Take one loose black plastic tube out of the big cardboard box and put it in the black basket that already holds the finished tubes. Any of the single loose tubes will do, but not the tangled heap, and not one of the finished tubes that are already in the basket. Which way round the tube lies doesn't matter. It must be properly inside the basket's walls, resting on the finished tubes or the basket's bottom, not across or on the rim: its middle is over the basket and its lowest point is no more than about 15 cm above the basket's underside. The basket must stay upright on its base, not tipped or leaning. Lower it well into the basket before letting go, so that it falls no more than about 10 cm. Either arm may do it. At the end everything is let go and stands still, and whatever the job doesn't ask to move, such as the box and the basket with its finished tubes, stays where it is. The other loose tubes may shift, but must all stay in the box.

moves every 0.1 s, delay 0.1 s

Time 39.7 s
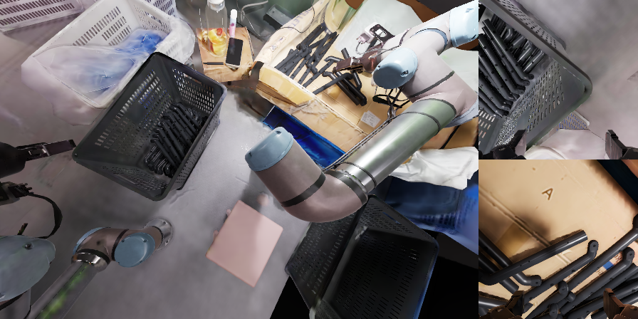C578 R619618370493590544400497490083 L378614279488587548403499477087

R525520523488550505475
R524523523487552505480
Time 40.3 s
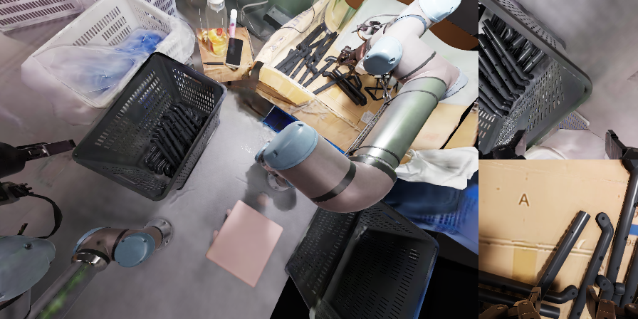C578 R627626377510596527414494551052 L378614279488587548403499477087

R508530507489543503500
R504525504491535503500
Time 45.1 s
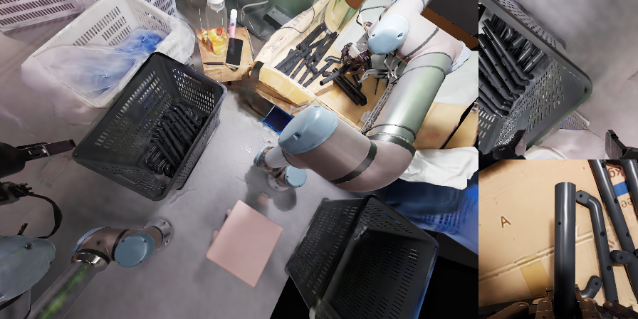C578 R630627379514599509447500585023 L378614279488587548403499477087

R429430480
R414439475499497500490
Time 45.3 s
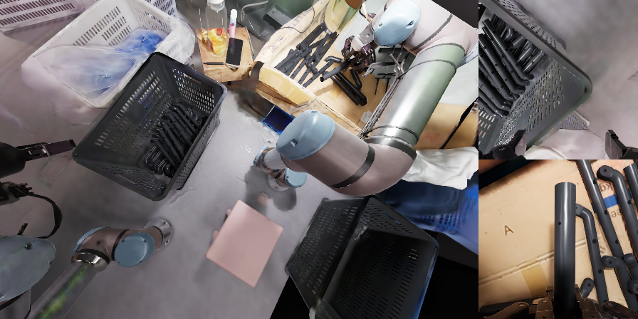C578 R625619378514599509447500585023 L378614279488587548403499477087

R403449471499495501490
R396465469498492501490
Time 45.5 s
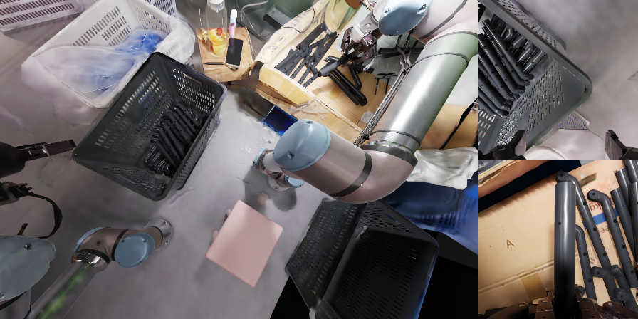C578 R615611375514599509447500585023 L378614279488587548403499477087

R391477467498491502490
R388487466498490502490
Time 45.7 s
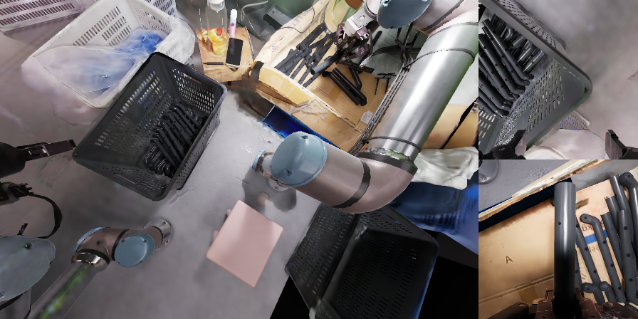C578 R602607371513599508444500583023 L378614279488587548403499477087

R387493466498490502490
R386497466498489502490
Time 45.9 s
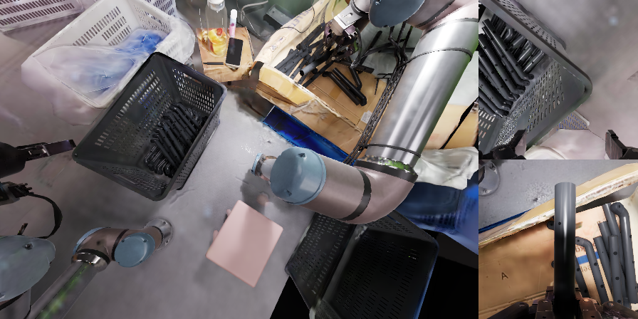C578 R589605368512599508441501581023 L378614279488587548403499477087

R386499465498489502490
R386501465497489502490
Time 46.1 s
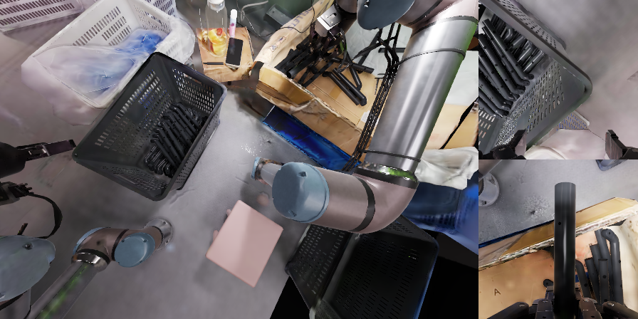C578 R575604364511599508437501578023 L378614279488587548403499477087

R386501465497489502490
R385500465497490502490
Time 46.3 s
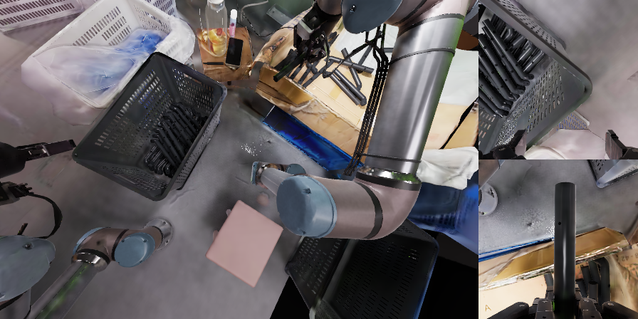C578 R562604360510599507434501575023 L378614279488587548403499477087

R385500466497490502490
R385500466498490502490
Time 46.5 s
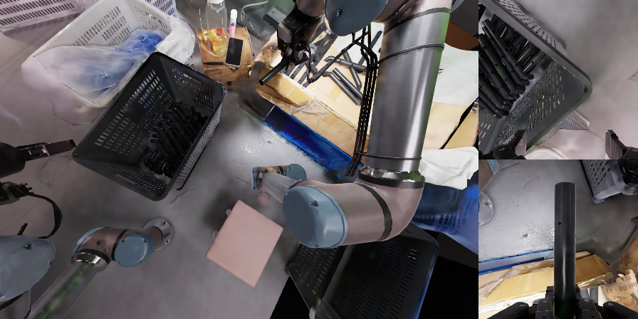C578 R548604356509599506431501572023 L378614279488587548403499477087

R385500466498489503490
R385500466498489503490
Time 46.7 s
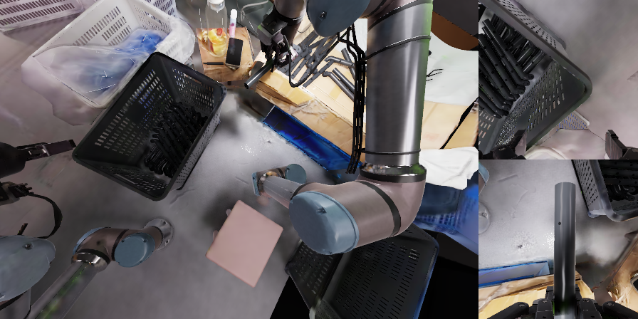C578 R534604352508600506428501569023 L378614279488587548403499477087

R385501465497489503490
R384501465497489502490
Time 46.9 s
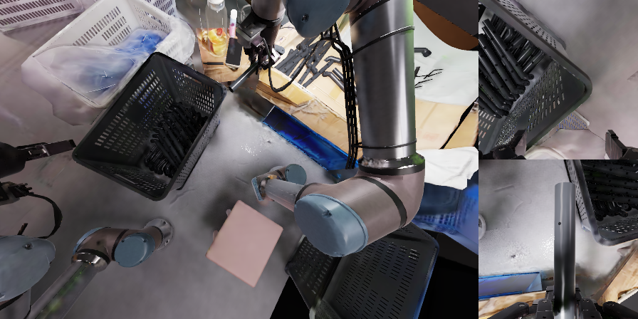C578 R520604348506600505424501566023 L378614279488587548403499477087

R384501465497490502490
R384501465497490502490
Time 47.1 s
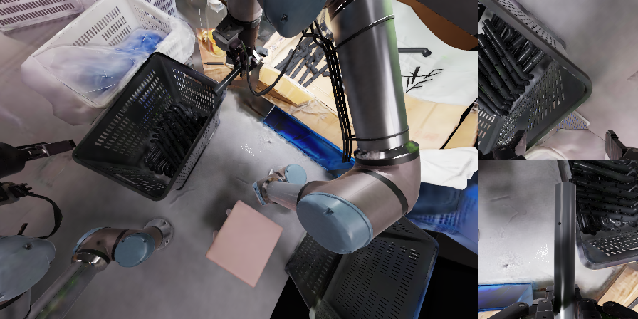C578 R507604344505600505422501562023 L378614279488587548403499477087

R384502465498490502490
R385506466498489502490
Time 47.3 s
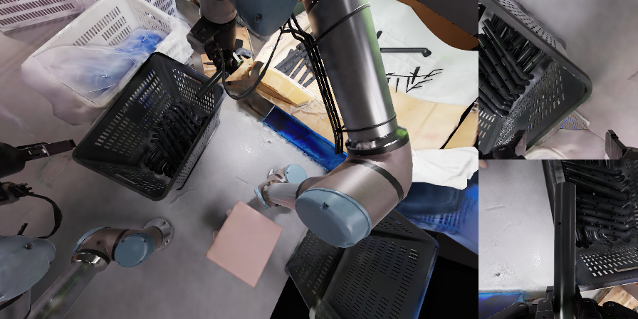C578 R493604340504600504419501559023 L378614279488587548403499477087

R385511466498489502490
R387522466497489502490
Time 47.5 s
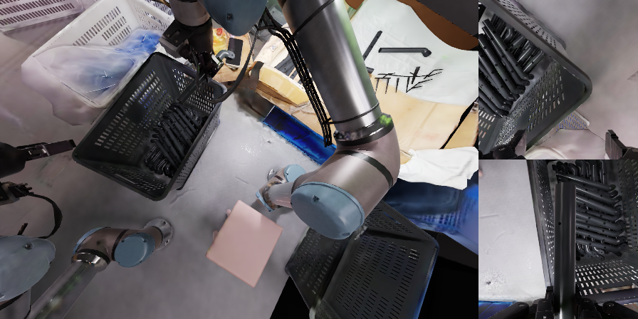C578 R479604336503600503417501555023 L378614279488587548403499477087

R389532467497489502490
R398548470498491502490
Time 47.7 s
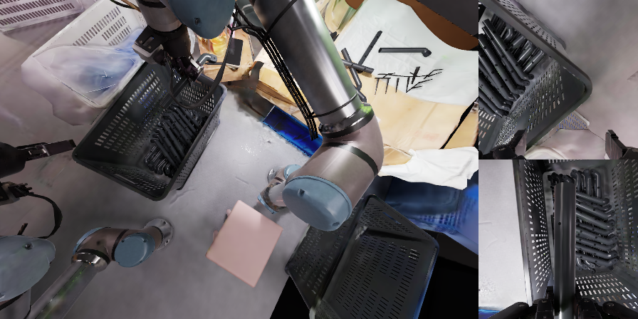C578 R466606332502600502414501551023 L378614279488587548403499477087

R405562472498492502490
R422580477499495502490
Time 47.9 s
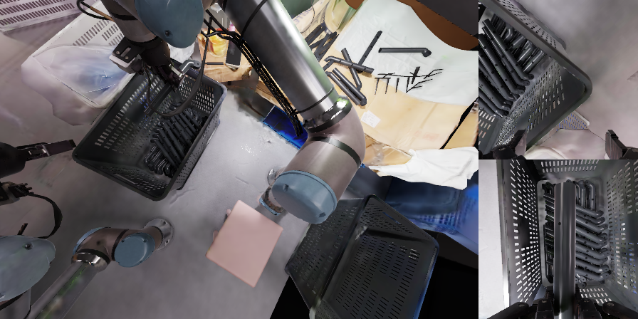C578 R453611328501600501412501547023 L378614279488587548403499477087

R437593481499497501490
R457606486
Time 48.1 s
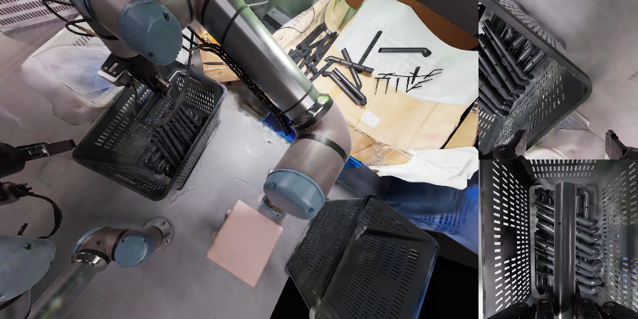C578 R443620325500600501411500545023 L378614279488587548403499477087

R472613491
R484617494
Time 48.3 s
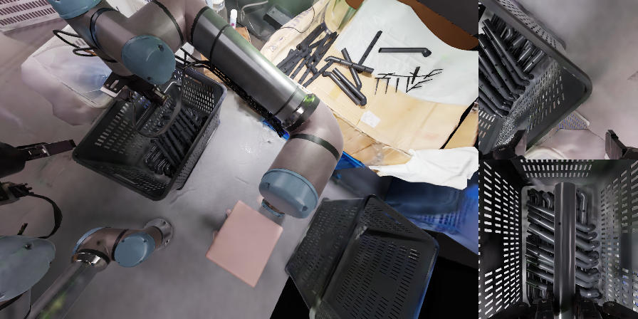C578 R437632324500600500410500545023 L378614279488587548403499477087

R492620497
R497616498
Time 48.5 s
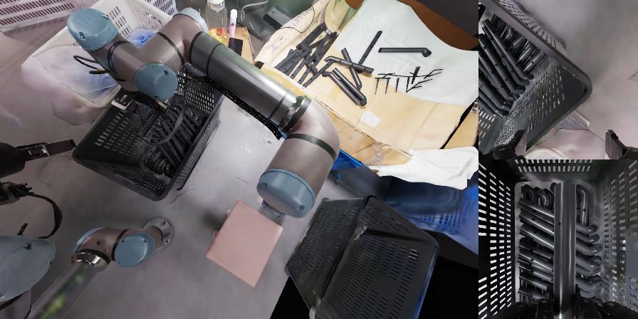C578 R434645323500600500410500544023 L378614279488587548403499477087

R500611498
R501598498
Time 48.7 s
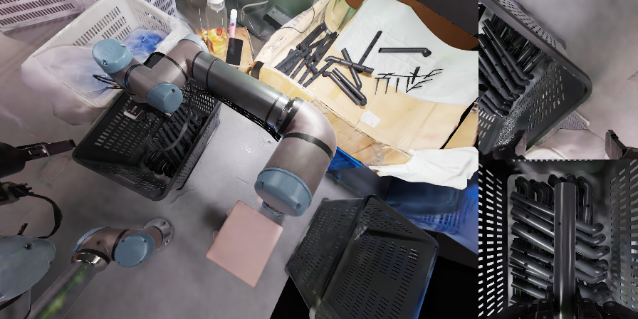C578 R433659323500600500410500544023 L378614279488587548403499477087

R501586498
R501569498
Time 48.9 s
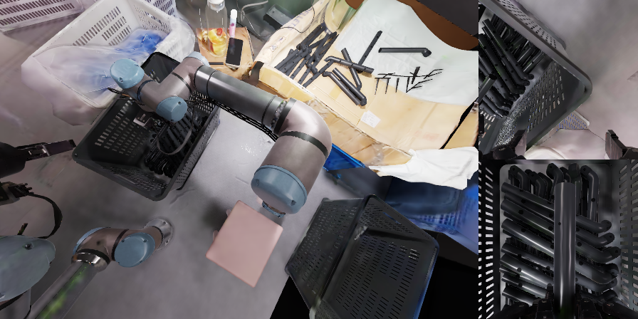C578 R434672323500600500410500544023 L378614279488587548403499477087

R501555499
R501540499
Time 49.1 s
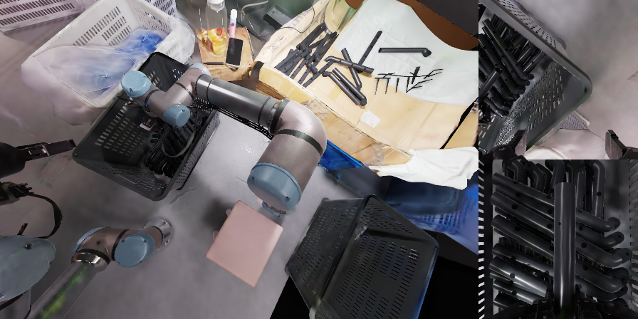C578 R434680323500600500410500544023 L378614279488587548403499477087

R500529499
R500519499
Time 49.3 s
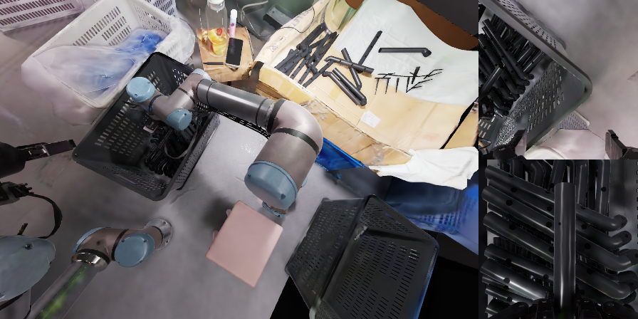C578 R434686322500600500410500544023 L378614279488587548403499477087

R500512500
R500507499
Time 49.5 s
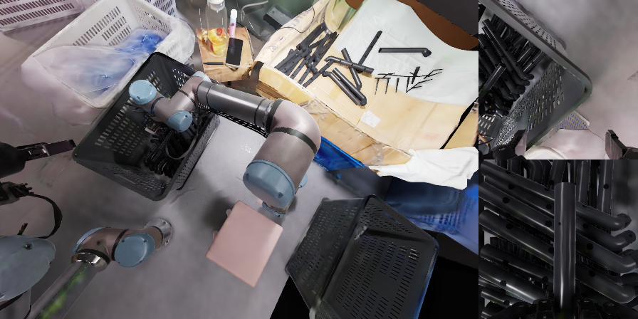C578 R434688322500600500410500544023 L378614279488587548403499477087

R500504500
R500503499
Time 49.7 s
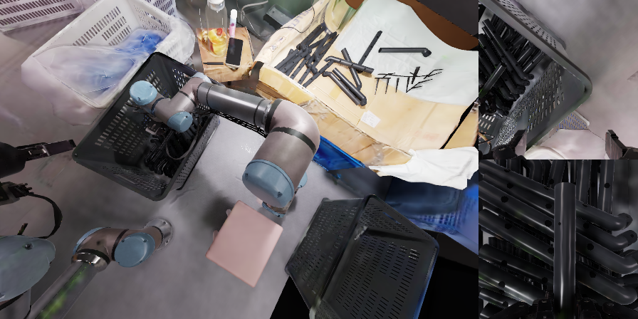C578 R434689322500600500410500544023 L378614279488587548403499477087

R500502500
R500502499
R501502499
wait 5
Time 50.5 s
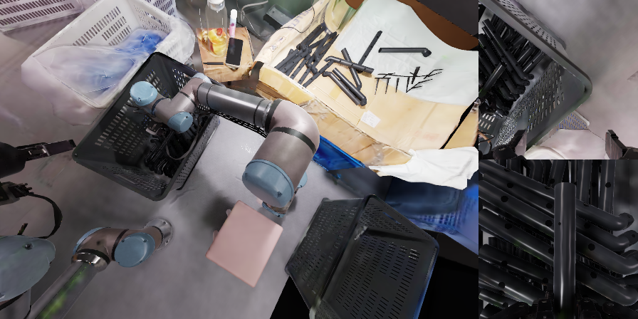C578 R434689322500600500410500544023 L378614279488587548403499477087

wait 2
R499499501500500500528
R499499501500500500528
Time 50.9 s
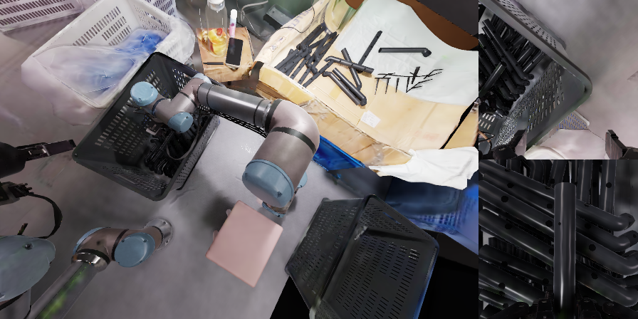C578 R434689322500600500410500544023 L378614279488587548403499477087

R499499501500500500528
R500499501500500500528
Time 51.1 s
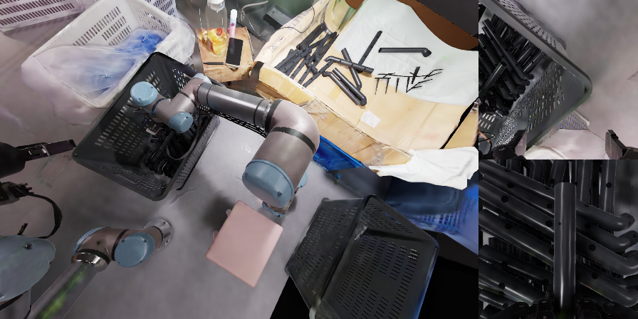C578 R434689322500600500410500544025 L378614279488587548403499477087

R500496501500500500524
R500493500500500500509
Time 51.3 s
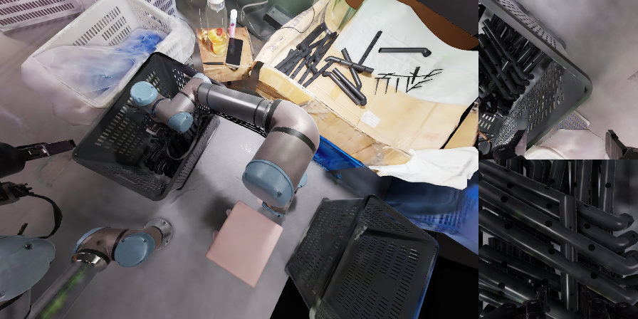C578 R434689322500600500410500544046 L378614279488587548403499477087

R500479500
R500466500
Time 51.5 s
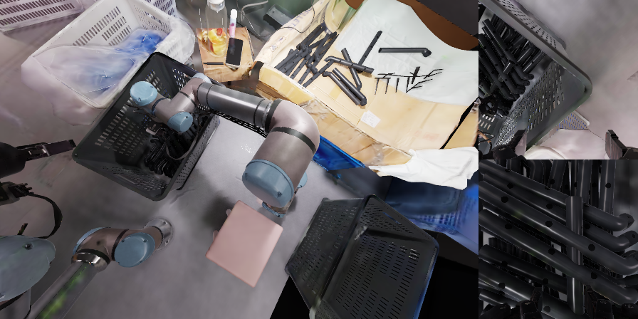C578 R434689322500600500410500544050 L378614279488587548403499477087

R500446500
R500430500
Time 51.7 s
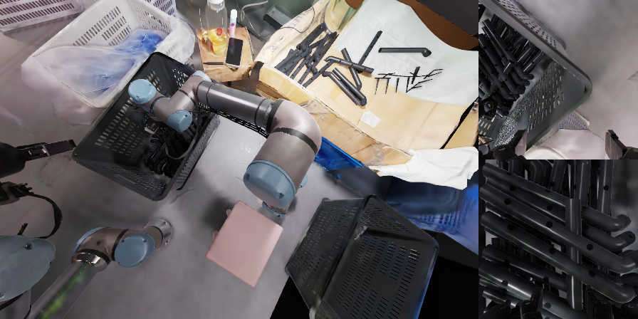C578 R434686322500600500410500544050 L378614279488587548403499477087

R500418500
R500410500
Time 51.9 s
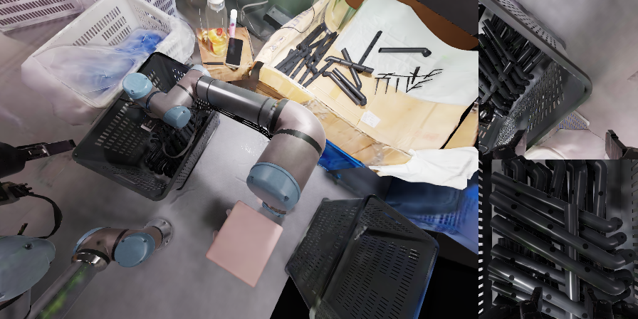C578 R434678322500600500410500544050 L378614279488587548403499477087

R501405500
R501403500
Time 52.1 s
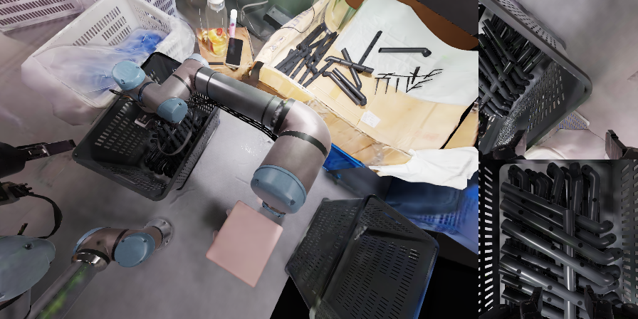C578 R434668322500600500410500544050 L378614279488587548403499477087

R501404500
R501406500
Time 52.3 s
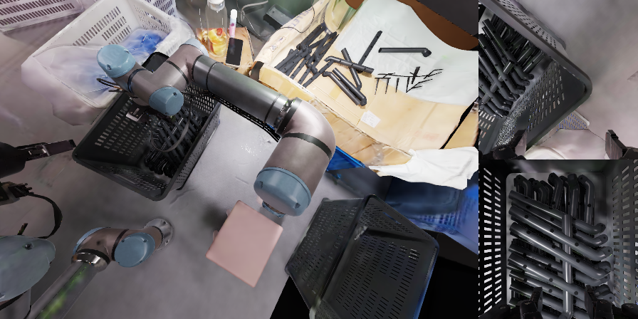C578 R433656322500600500410500544050 L378614279488587548403499477087

R501421499
R501436499
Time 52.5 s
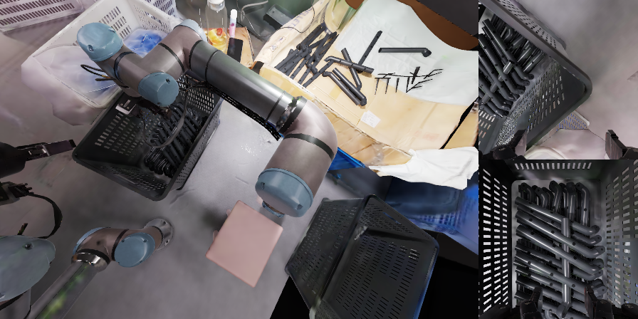C578 R433645322500600500410500544050 L378614279488587548403499477087

R502457499
R501474500
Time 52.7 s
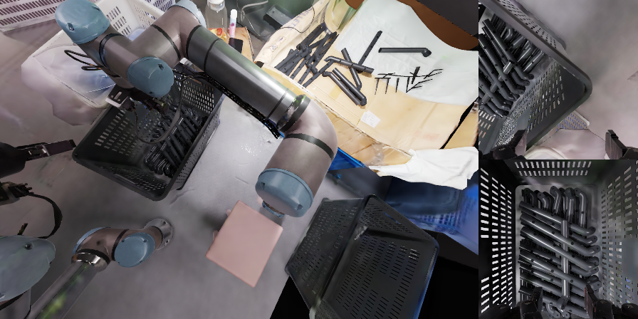C578 R433637322500600500410500544050 L378614279488587548403499477087

R501487500
R500494500
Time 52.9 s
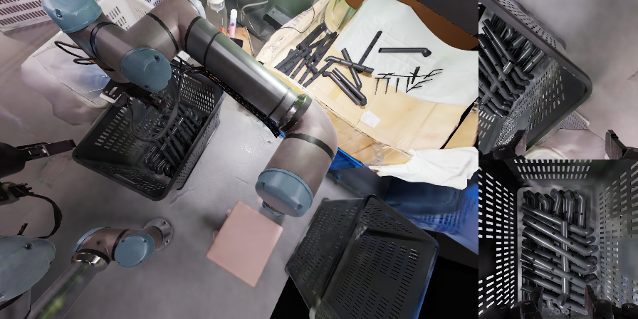C578 R434633322500600500410500544050 L378614279488587548403499477087

R500498500
hold
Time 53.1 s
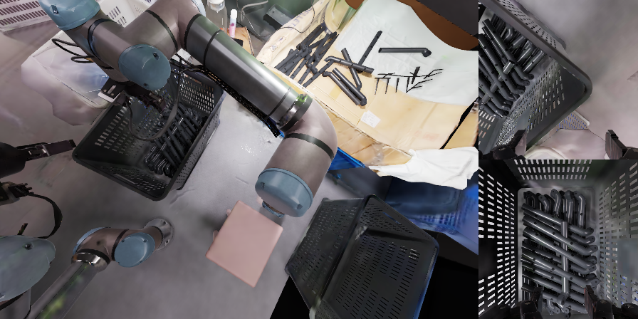C578 R434632322500600500410500544050 L378614279488587548403499477087

hold
hold
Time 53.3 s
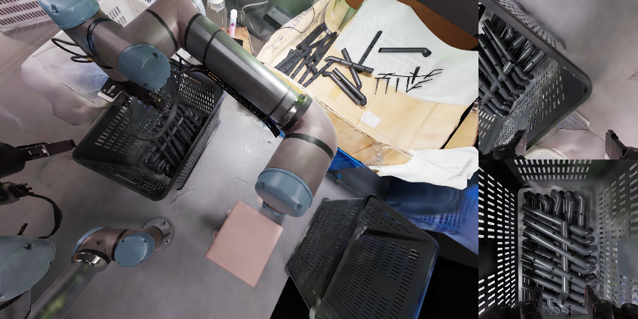C578 R434632322500600500410500544050 L378614279488587548403499477087

hold
hold
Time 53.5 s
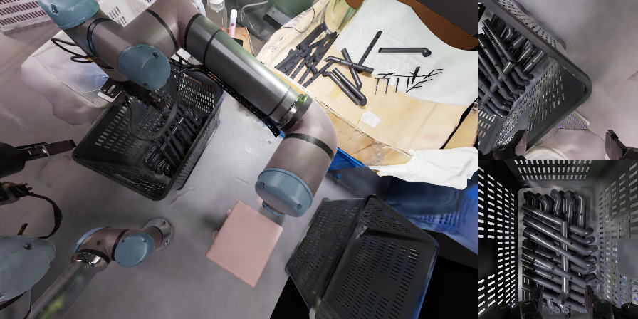C578 R434632322500600500410500544050 L378614279488587548403499477087

hold
hold
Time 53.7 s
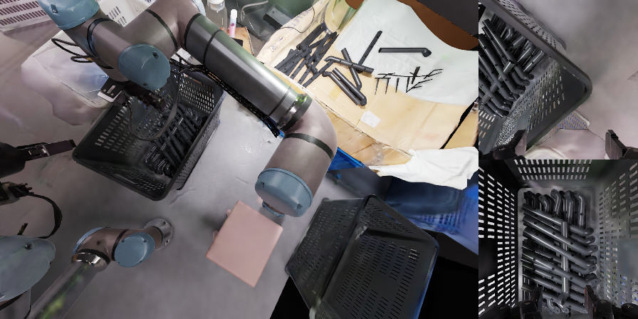C578 R434632322500600500410500544050 L378614279488587548403499477087

hold
hold
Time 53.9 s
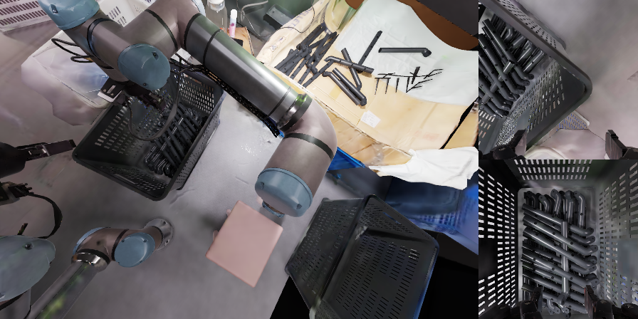C578 R434632322500600500410500544050 L378614279488587548403499477087

hold
hold
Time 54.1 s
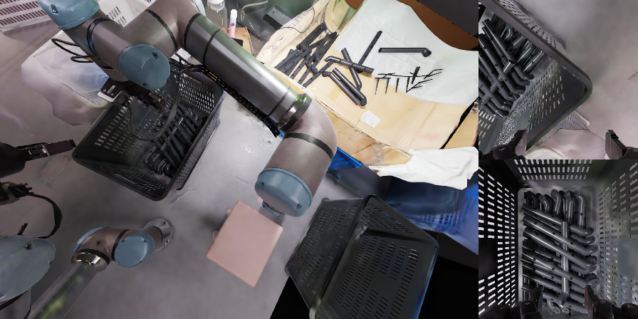C578 R434632322500600500410500544050 L378614279488587548403499477087

hold
hold
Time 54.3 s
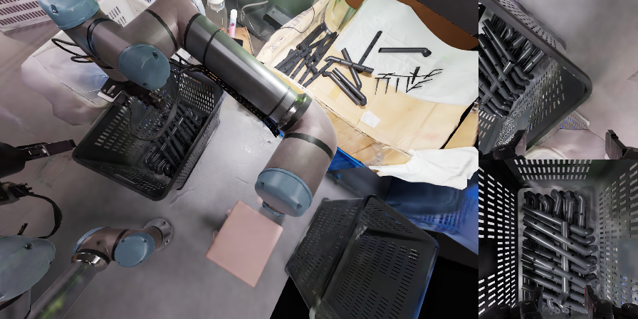C578 R434632322500600500410500544050 L378614279488587548403499477087

done
